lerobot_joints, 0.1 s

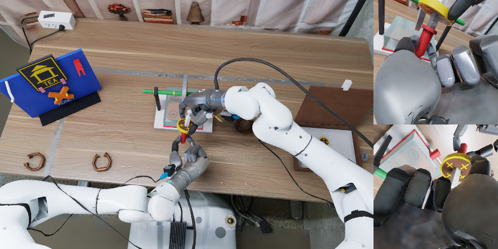R joints -7 -51 -56 -117 -8 -18 53, 471 -7 178, -36 11 -93, -89 -34 31, 57, tips -68 -131 233, -66 -203 232, -28 -136 138, -7 -141 132, 7 -153 121. L joints 13 47 92 -136 137 -39 -46, 447 12 124, 97 25 7, 26 -93 -28, 15, tips -61 155 218, -62 180 219, -32 148 126, -15 158 120, 5 161 111. Camera 110 -17 1036, 39 2 -92, 5 -100 0
{"right_j1.pos": -7.5, "right_j2.pos": -50.9, "right_j3.pos": -56.4, "right_j4.pos": -117.2, "right_j5.pos": -8.1, "right_j6.pos": -18.4, "right_j7.pos": 53.1, "right_grip.pos": 60, "right_thumb_x.pos": -67.6, "right_thumb_y.pos": -131.1, "right_thumb_z.pos": 232.8, "right_index_x.pos": -66.4, "right_index_y.pos": -203.0, "right_index_z.pos": 232.3, "right_middle_x.pos": -28.2, "right_middle_y.pos": -136.3, "right_middle_z.pos": 137.8, "right_ring_x.pos": -6.8, "right_ring_y.pos": -140.8, "right_ring_z.pos": 132.4, "right_little_x.pos": 6.8, "right_little_y.pos": -152.6, "right_little_z.pos": 120.7, "left_j1.pos": 13.5, "left_j2.pos": 46.9, "left_j3.pos": 92.3, "left_j4.pos": -136.5, "left_j5.pos": 136.7, "left_j6.pos": -39.4, "left_j7.pos": -46.0, "left_grip.pos": 16, "left_thumb_x.pos": -60.7, "left_thumb_y.pos": 154.8, "left_thumb_z.pos": 217.9, "left_index_x.pos": -61.7, "left_index_y.pos": 180.4, "left_index_z.pos": 218.6, "left_middle_x.pos": -31.8, "left_middle_y.pos": 148.4, "left_middle_z.pos": 125.7, "left_ring_x.pos": -15.4, "left_ring_y.pos": 157.5, "left_ring_z.pos": 120.1, "left_little_x.pos": 4.8, "left_little_y.pos": 161.5, "left_little_z.pos": 111.0}

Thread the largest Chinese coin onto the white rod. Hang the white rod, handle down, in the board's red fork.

{"right_j1.pos": -9.0, "right_j2.pos": -51.1, "right_j3.pos": -57.2, "right_j4.pos": -117.7, "right_j5.pos": -8.9, "right_j6.pos": -18.5, "right_j7.pos": 51.8, "right_grip.pos": 13, "right_thumb_x.pos": -67.7, "right_thumb_y.pos": -131.1, "right_thumb_z.pos": 232.8, "right_index_x.pos": -66.4, "right_index_y.pos": -203.0, "right_index_z.pos": 232.3, "right_middle_x.pos": -28.2, "right_middle_y.pos": -136.3, "right_middle_z.pos": 137.7, "right_ring_x.pos": -6.8, "right_ring_y.pos": -140.8, "right_ring_z.pos": 132.4, "right_little_x.pos": 6.8, "right_little_y.pos": -152.6, "right_little_z.pos": 120.6, "left_j1.pos": 13.5, "left_j2.pos": 46.9, "left_j3.pos": 92.4, "left_j4.pos": -136.5, "left_j5.pos": 136.7, "left_j6.pos": -39.4, "left_j7.pos": -46.0, "left_grip.pos": 0, "left_thumb_x.pos": -60.7, "left_thumb_y.pos": 154.7, "left_thumb_z.pos": 217.9, "left_index_x.pos": -61.7, "left_index_y.pos": 180.5, "left_index_z.pos": 218.7, "left_middle_x.pos": -31.8, "left_middle_y.pos": 148.4, "left_middle_z.pos": 125.7, "left_ring_x.pos": -15.4, "left_ring_y.pos": 157.6, "left_ring_z.pos": 120.1, "left_little_x.pos": 4.8, "left_little_y.pos": 161.5, "left_little_z.pos": 111.0}
